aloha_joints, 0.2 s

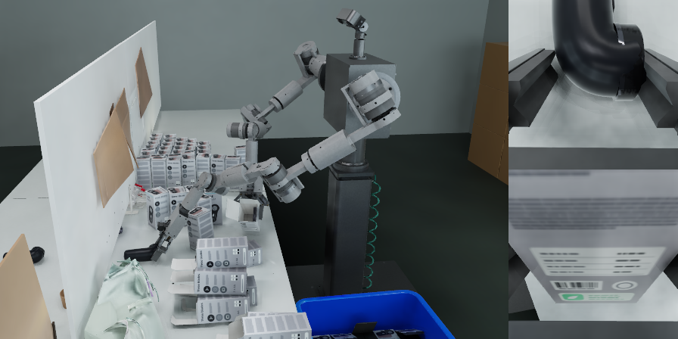R joints 152 -99 -134 -61 43 97 -11, 345 23 89, 3 13 -99, 98 -21 0, 69. L joints 32 94 -17 -28 -30 44 -72, 709 155 27, 55 -5 -83, 2 -100 7, 53. Camera 502 1778 935, -9 -94 -34, -100 10 0
[0.557, 1.648, -0.294, -0.496, -0.520, 0.768, -1.254, 0.72, 2.651, -1.721, -2.341, -1.063, 0.748, 1.685, -0.199, 0.93]

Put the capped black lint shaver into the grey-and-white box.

[0.557, 1.646, -0.294, -0.500, -0.520, 0.768, -1.254, 0.56, 2.651, -1.721, -2.341, -1.063, 0.748, 1.685, -0.199, 0.88]
